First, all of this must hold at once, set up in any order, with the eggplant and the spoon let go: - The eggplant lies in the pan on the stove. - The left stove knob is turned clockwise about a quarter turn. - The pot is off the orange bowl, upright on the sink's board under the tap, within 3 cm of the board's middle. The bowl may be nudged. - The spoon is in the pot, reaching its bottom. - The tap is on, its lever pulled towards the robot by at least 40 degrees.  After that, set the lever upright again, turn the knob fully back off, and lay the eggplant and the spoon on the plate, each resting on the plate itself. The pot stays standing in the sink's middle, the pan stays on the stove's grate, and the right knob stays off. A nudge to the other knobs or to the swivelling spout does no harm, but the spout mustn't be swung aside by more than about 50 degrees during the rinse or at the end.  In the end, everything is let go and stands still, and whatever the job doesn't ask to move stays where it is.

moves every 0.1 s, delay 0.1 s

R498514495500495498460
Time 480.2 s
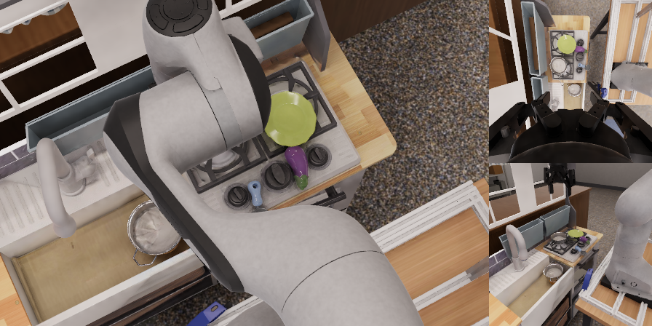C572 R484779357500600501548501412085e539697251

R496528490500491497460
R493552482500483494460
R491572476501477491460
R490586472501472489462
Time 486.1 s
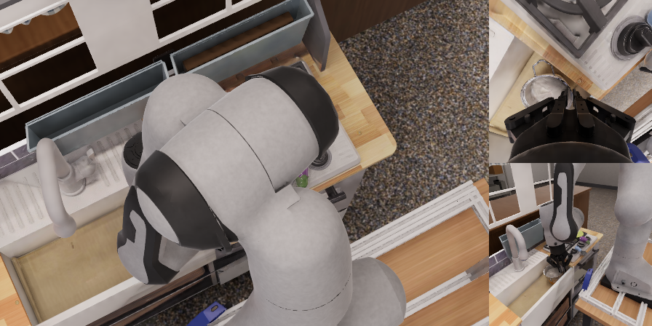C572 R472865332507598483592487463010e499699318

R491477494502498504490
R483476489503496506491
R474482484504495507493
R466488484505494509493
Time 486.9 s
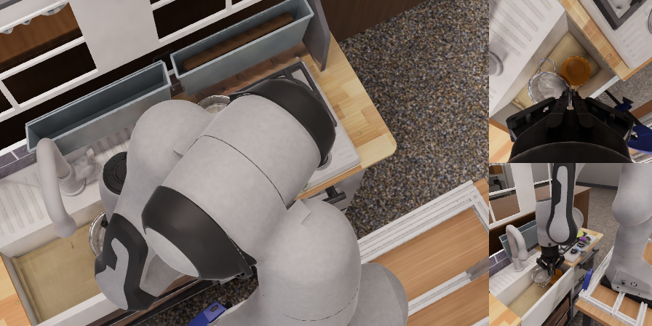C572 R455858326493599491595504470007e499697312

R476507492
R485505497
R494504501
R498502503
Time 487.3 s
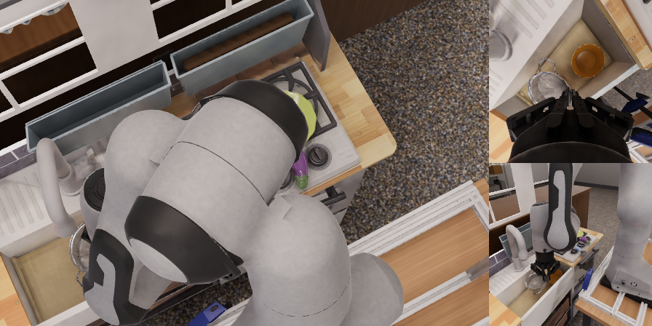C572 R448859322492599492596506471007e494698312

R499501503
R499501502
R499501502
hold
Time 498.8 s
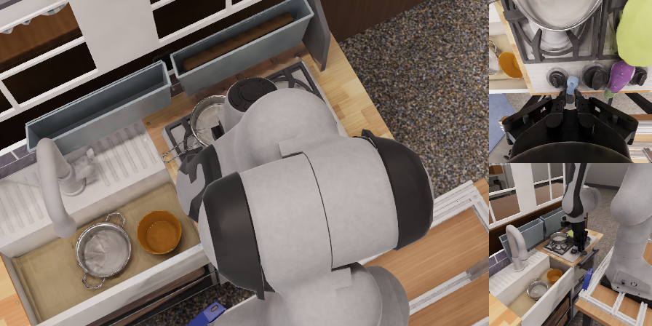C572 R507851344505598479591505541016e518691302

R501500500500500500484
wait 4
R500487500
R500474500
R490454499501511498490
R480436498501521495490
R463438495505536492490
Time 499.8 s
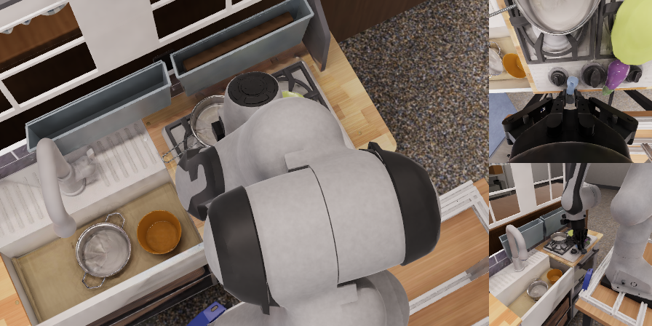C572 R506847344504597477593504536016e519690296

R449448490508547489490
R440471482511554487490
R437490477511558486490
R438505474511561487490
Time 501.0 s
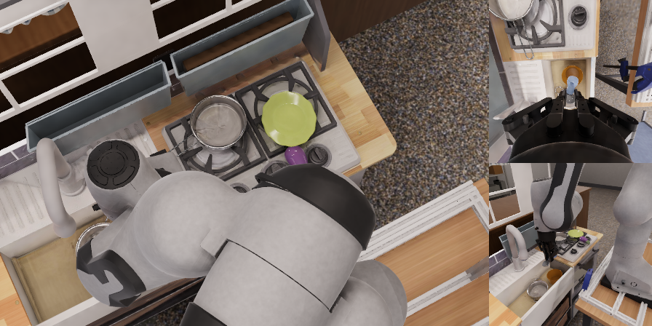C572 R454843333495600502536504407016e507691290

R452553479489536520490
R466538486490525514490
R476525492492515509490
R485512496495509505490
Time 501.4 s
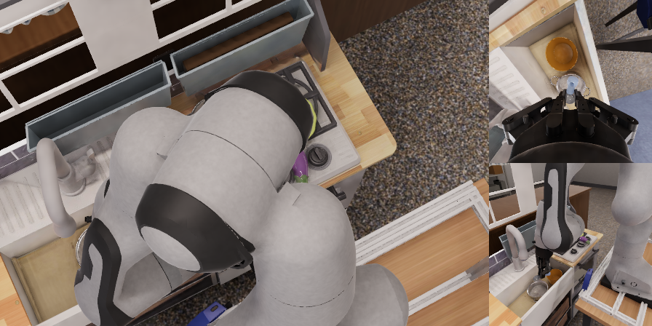C572 R443856328478598501505502400016e496699316

R489503499497505503490
R492498498499503502490
R493497498499503501490
R496497498
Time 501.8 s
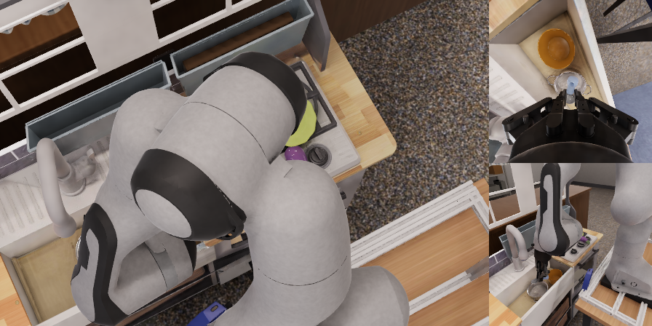C572 R441859328475597499500499400016e495704323

R498498499
R501499500
hold
R502500500
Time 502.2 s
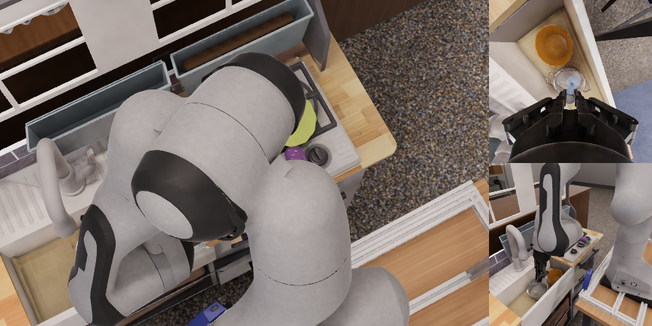C572 R439858327474597499499499400016e495703323

hold
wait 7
R498510500
R495520501
R493528502
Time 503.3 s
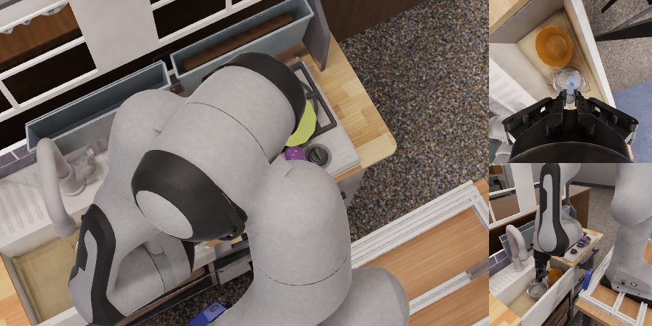C572 R440859327475597499498499400016e494704323

R490532503
R490530505
R490528505
R491525506
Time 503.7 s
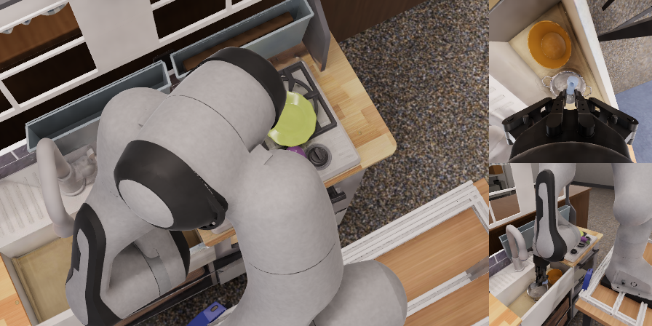C572 R439865326476597498498498400016e489709327

R492523506
R493518506
R494516506
R494516506
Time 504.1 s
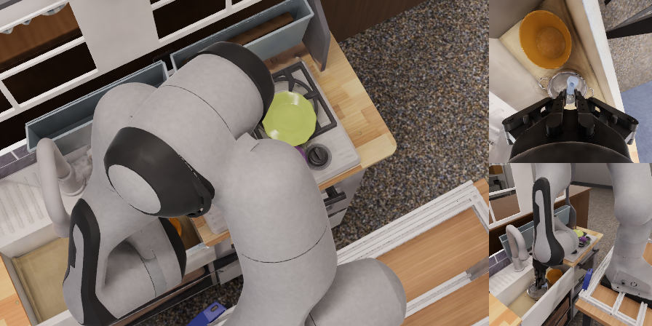C572 R438869326476597497498497400016e486713331

R494516506
R494517506
R495515506
R496513506
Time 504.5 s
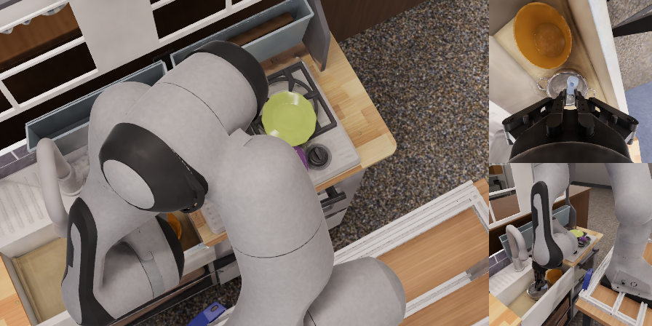C572 R437871326476597497498497400016e485716332

R497510506
R497508506
R498507506503499501490
R498507506503499501490
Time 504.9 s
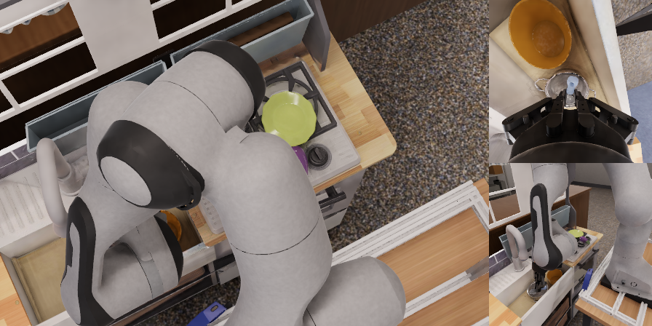C572 R436872326476597497498497400016e484717333

R498507505
R498506503
R499503502
R499501501
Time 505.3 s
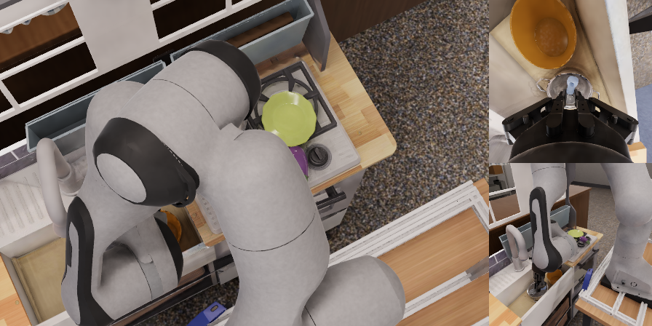C572 R436874328475597499499499400016e483719335

hold
R500498500
R500498500
R500498500
R500498500
R500498500
R500498500
R500498500
R500498500
R500498500
R500498500
R500498500
R500498499
hold
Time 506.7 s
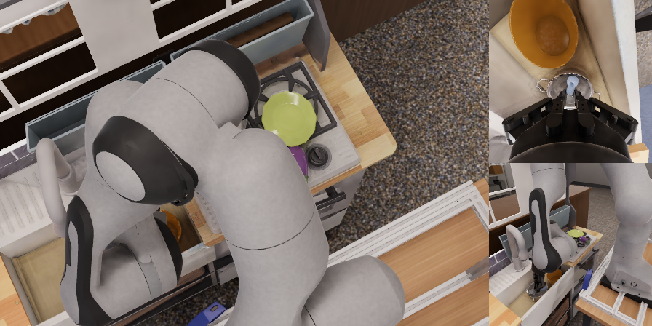C572 R436874328475597500499499400016e482720335

R501499498
R502500498
R502500498
R502500498
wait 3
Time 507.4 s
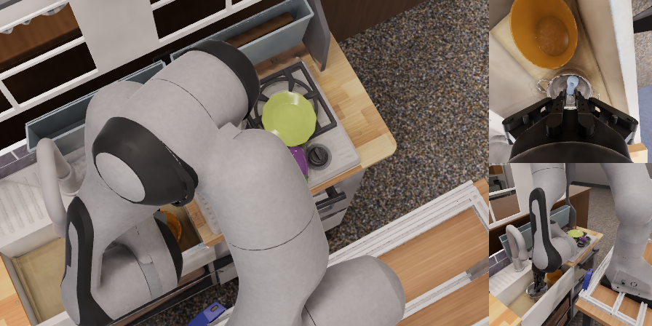C572 R436874328475597499499499400016e482720335

hold
hold
R500500500499500500514
R500500500499500500511
R500500500499500500511
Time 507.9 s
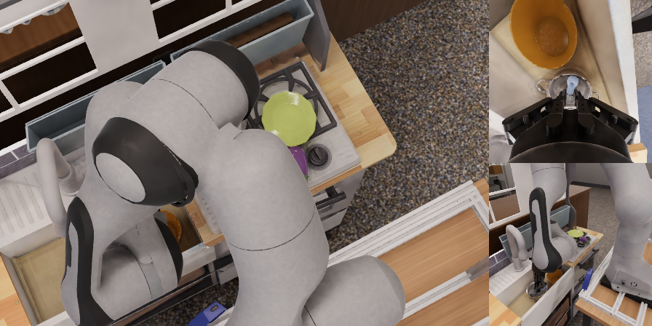C572 R436874328475597499499499400019e482720335

R500500500499500500505
hold
hold
hold
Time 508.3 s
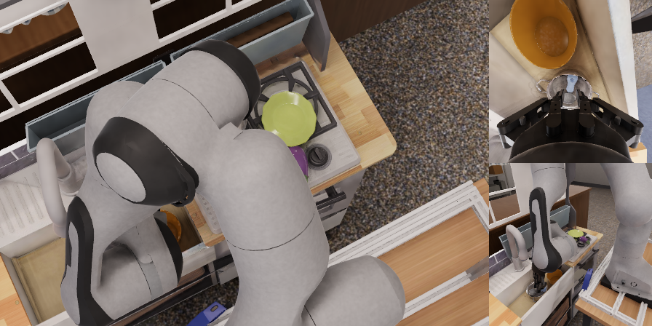C572 R436874328475597499499499400027e483720335

hold
hold
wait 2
R503486500
R506473501
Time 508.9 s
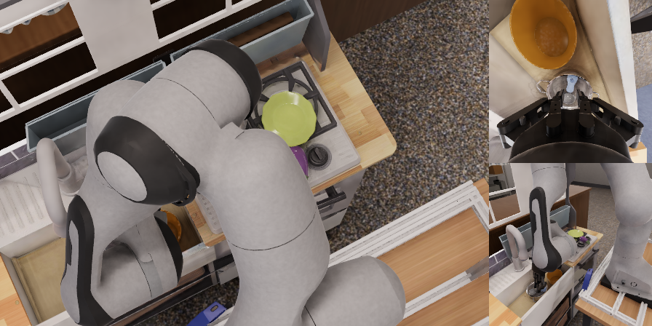C572 R436874328475597499499498400027e484718334

R516453503500499496500
R526437506500499491500
R540428512503484487500
R550423517507470485500
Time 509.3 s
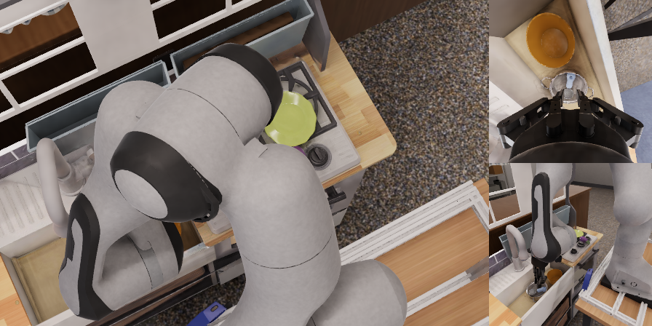C572 R439865328479598494502495400027e491708325

R559428522509452486500
R565435525510439487500
R566443526508431489500
R564448526505427490500
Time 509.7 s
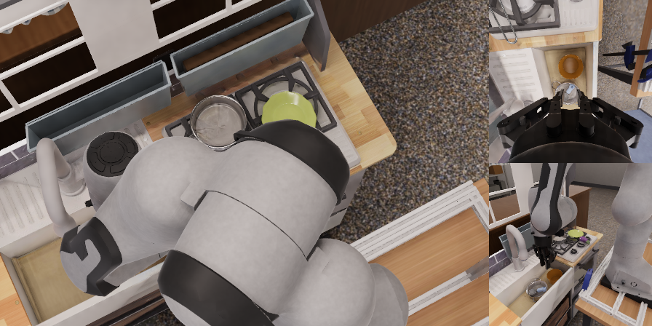C572 R453846333495600493545496411027e505692296

R561458524501428493500
R557467522498431496500
R553480518495436500500
R550491515493439502500
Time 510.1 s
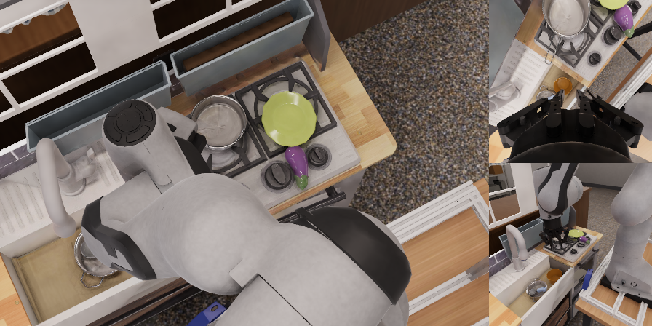C572 R472834341507600494592491462027e515689277

R547499512492442505500
R546503511491444506500
R544507511491445507500
R543510512491447508500
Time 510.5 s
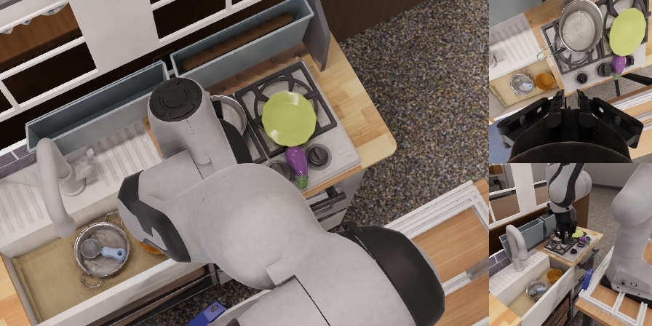C572 R488833345509599490598493519027e520689276

R530519510495461507500
R518529507498474506500
R506534506501485504500
R500536505501491502500
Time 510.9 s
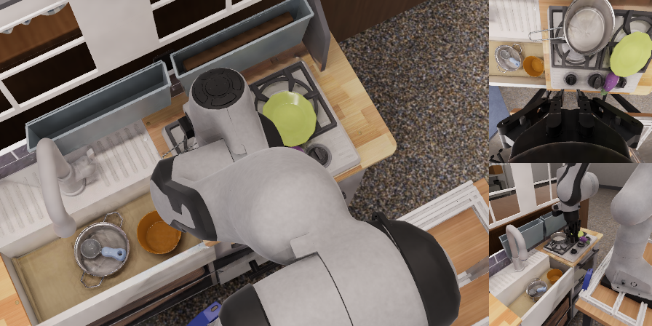C572 R498836346507599488585501553027e522689280

R498534505501494502500
R497530507501496501500
R497526508501497501500
R498522508
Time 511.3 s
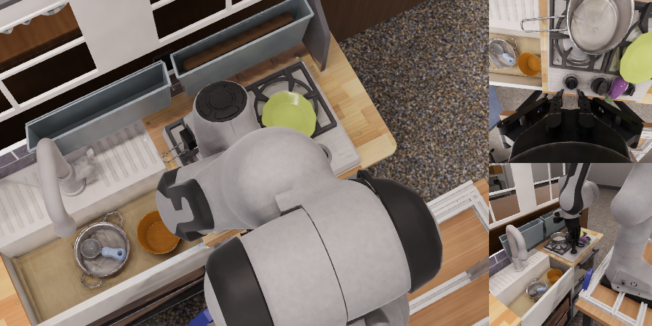C572 R499844346507599488582501557027e519689290

R497516509
R496511510
R496508511
R496506511
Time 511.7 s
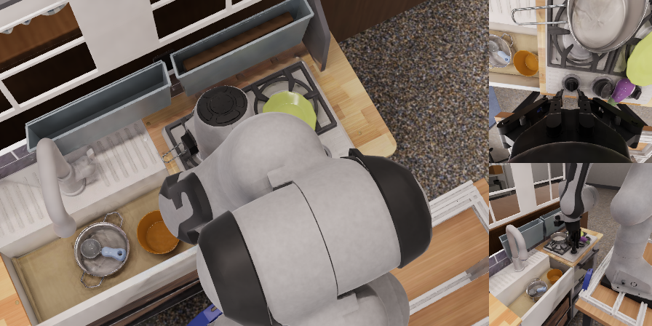C572 R499847345507599488582502557027e517689295

R497505509
R498504505
R500503502
hold
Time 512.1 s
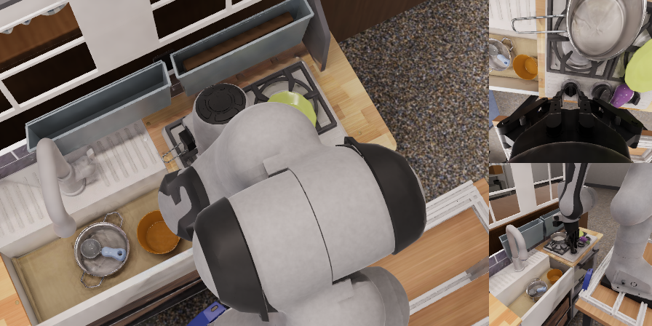C572 R498849348506599489581502558027e516690299

hold
hold
R500498500
R500498500
R500498500
R499498500
R499498500
R499498500
R500498499
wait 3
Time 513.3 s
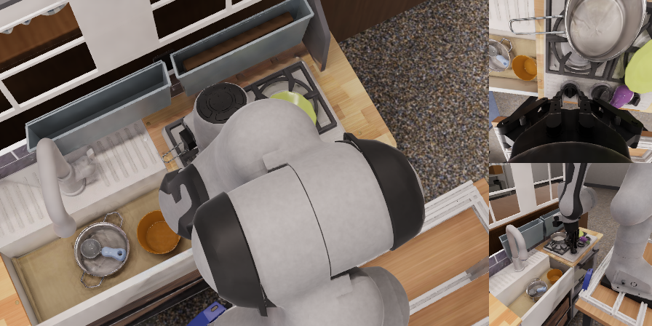C572 R498849348506599489581502558027e516690299

R500500498
R500500497
R500500497
R500500498
hold
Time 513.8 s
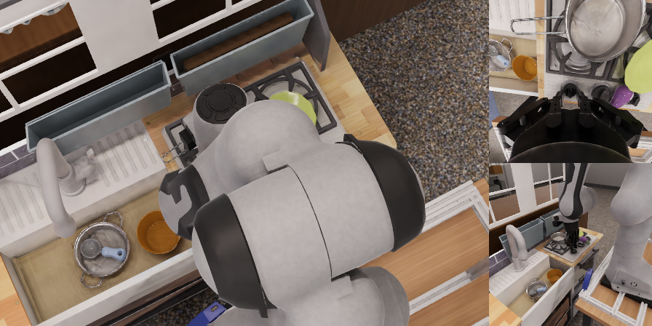C572 R498849348506599489581502558027e516690299

hold
hold
R500500499500500500473
R500500499500500500473
R500500499500500500475
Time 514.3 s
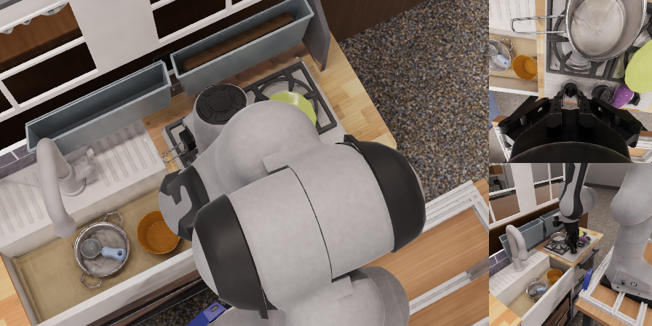C572 R498849348506599489581502558020e516690299

R500500500500500500484
R500500500500500500492
R500500500500500500492
R500500500500500500492
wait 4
R500500500501513499492
R500500500501525498492
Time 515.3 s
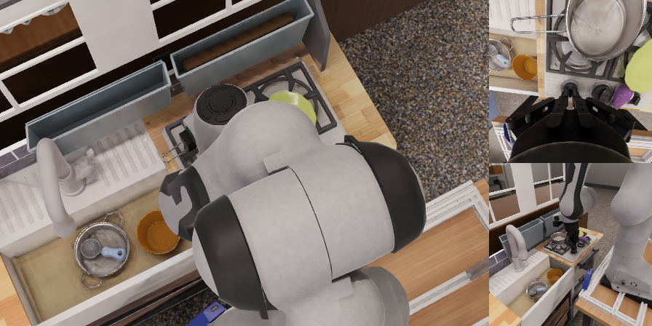C572 R498849348506599489582501557008e516690299

R500500500502539496492
R500500501503547495492
R500500501503552495492
R500500501503554495492
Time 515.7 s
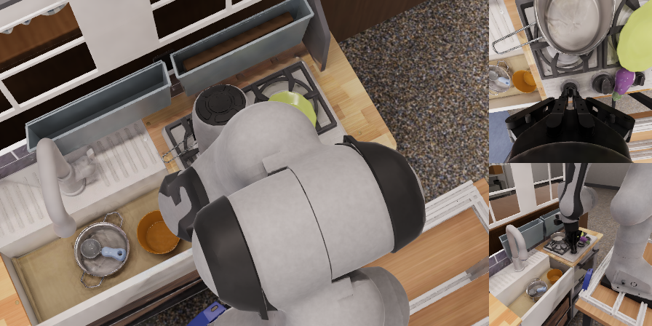C572 R497849347506599489597497525008e516690299

R501500501503555495492
R501500502503556494491
R502500502503556494491
R502500502503556494491
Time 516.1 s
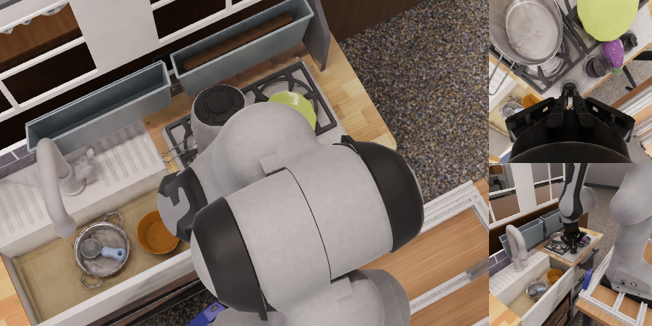C572 R497849347506599490595491470009e515690299

R503500502503553495491
R503500502502550495491
R503500501501534497491
R504500501501521498491
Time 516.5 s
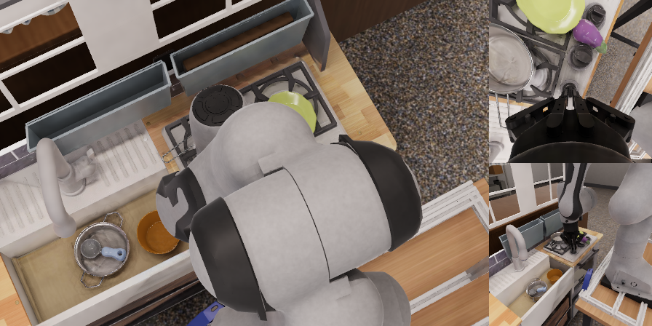C572 R496849348506599490568489428009e515690299

R504500501500511499491
R504500501500506500491
R504500501499504500491
R504500501499503500491
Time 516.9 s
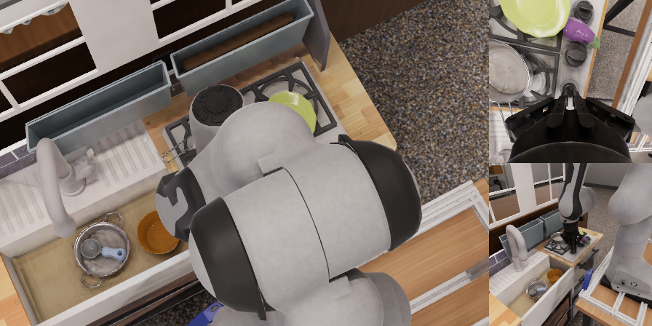C572 R496849348506599490560488421009e515690299

R504500501499503500491
R504500501499503500491
R504500501499503500514
R504500501499503500512
R504500501499503500512
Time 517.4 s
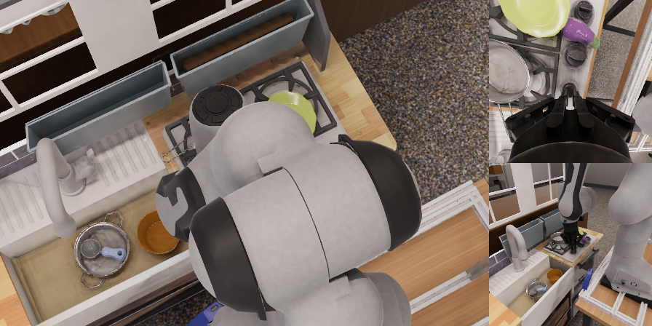C572 R496849348506599490560488421012e515690299

R503500500499503500505
hold
hold
hold
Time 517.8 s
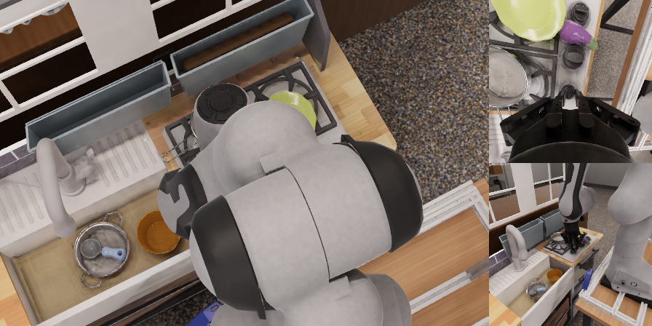C572 R497849348506599489558488419021e515690299

hold
hold
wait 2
R500488501
R501476500
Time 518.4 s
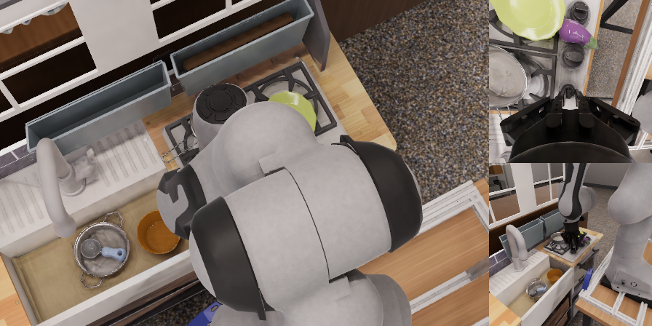C572 R497849347506599489557488419021e515690298

R507463502500511498500
R514454504501523497500
R522459507503539495500
R529467509504551494500
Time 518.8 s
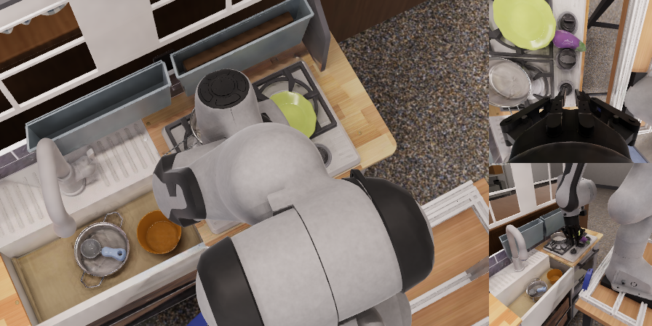C572 R499840348506599486545485412021e517689288

R533477509504557493500
R534484508504560493500
R532491507503559493500
R531494507503557493500
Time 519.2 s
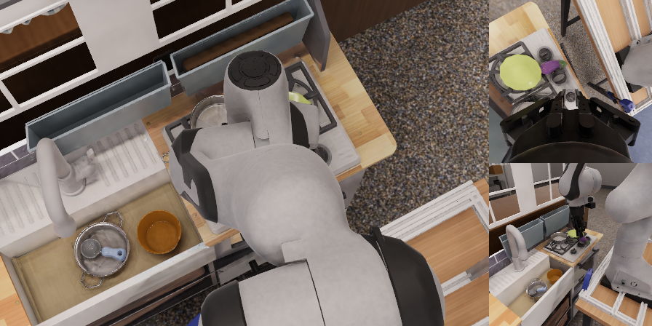C572 R508833351505599487489487401021e518689277

R529498507503554493500
R527501508503552494500
R526503508503551494500
R525504510503551494500
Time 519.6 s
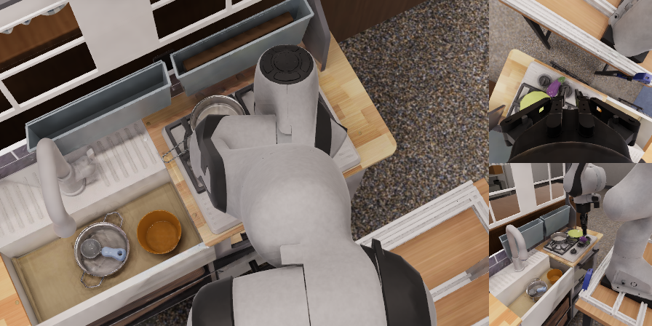C572 R518832353504599487438492422021e516689276

R523505510504548494500
R521507511504544494500
R513507510503530496500
R506507508502517498500
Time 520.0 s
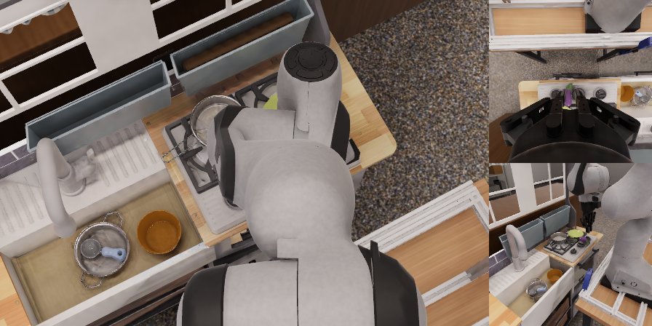C572 R525831355505599487409499459021e514689277

R501507508502508500500
R499506507502504500500
R499506507
R499506507
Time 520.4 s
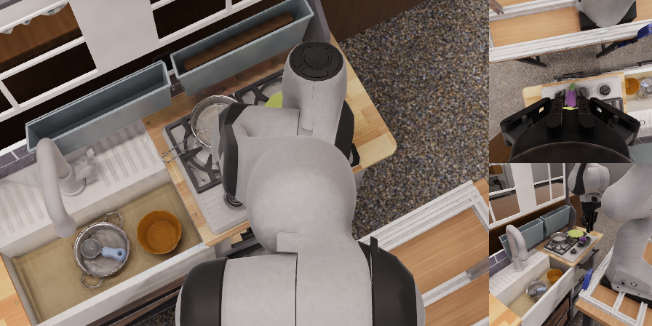C572 R526832355504599488405500468021e513689278

R499506505
R500504503
R500502502
hold
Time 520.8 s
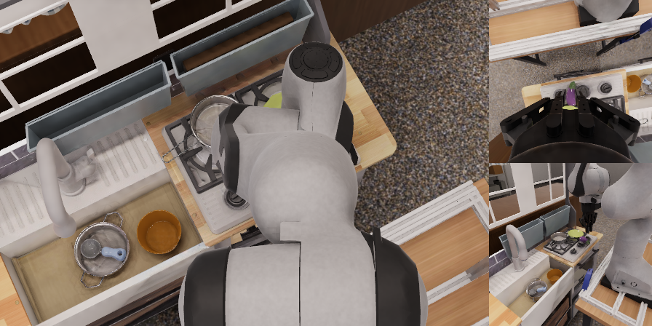C572 R526833357504599489405500470021e514689280

hold
hold
hold
R501499499
R501499499
R501499499
R501499499
R501499499
R501499499
R501499499
R501499499
R501499499
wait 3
R501500498
R501500498
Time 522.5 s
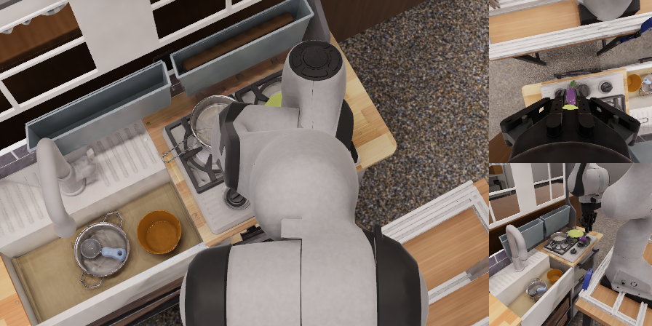C572 R526833357504599489405501469021e514689281

R501501498
hold
hold
hold
hold
